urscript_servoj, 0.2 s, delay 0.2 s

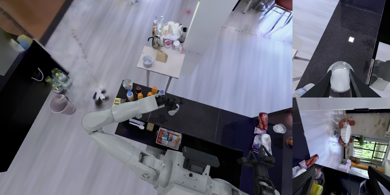R joints 23 -72 -91 155 1 -47 89, 274 -319 484, 94 0 -35, 35 0 94, 90. L joints -39 112 44 -128 86 38 23, 456 131 261, 22 -62 -76, -94 -33 0, 29. Camera 117 264 1340, 29 9 -95, 30 -95 0
servoj([0.3969, -1.2489, -1.5827, 2.7065, 0.0133, -0.8183, 1.5470]) # right
rq_move(1) # right
servoj([-0.6889, 1.9572, 0.7606, -2.2386, 1.5096, 0.6554, 0.4058]) # left
rq_move(172) # left

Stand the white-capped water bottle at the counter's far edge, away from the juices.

rq_move(2) # right
servoj([-0.7458, 2.1639, 0.8188, -2.2175, 1.6767, 0.5564, 0.2486]) # left
rq_move(255) # left
